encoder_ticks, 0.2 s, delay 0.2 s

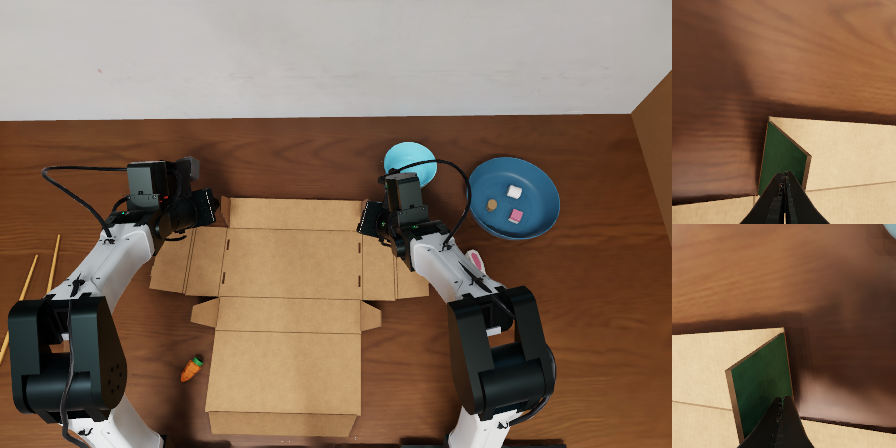R joints 13 113 69 -8 -11 26, 470 -120 58, 54 31 -78, -6 -91 -40, 0. L joints 1 113 75 -16 24 -12, 490 200 84, 55 -37 -75, -4 -90 43, 0. Camera 78 -32 896, 41 -2 -91, -2 -100 1
2192,3329,2831,1952,1922,2347,0,2058,3335,2899,1865,2319,1907,0

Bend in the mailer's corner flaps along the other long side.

2196,3298,2833,1952,1924,2353,0,2059,3333,2892,1866,2324,1906,0
